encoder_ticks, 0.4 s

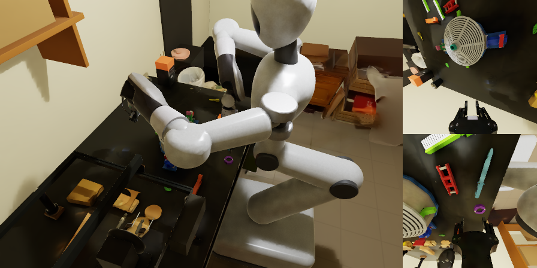R joints 95 14 -119 -121 -71 -46 27, 189 44 72, -2 24 -97, -100 3 2, 56. L joints -93 39 93 -74 31 -45 -39, 573 114 232, 33 -41 -85, 9 91 -41, 24. Camera 44 879 976, 21 -69 -69, -96 -29 0
3128,2207,699,671,1244,1529,2355,56,992,2489,3106,1206,2396,1540,1600,24

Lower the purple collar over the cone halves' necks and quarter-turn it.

3129,2177,666,663,1021,1525,2185,56,992,2489,3106,1206,2396,1540,1600,25
